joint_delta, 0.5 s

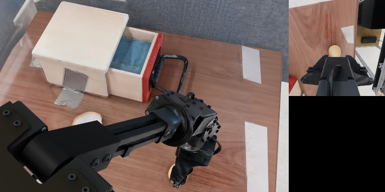R joints -28 10 33 4 51 63, 237 -122 55, -6 4 -100, -100 4 6, 39. Camera 13 -118 612, 51 13 -85, 25 -97 0

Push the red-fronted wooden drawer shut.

R542544299496615552482
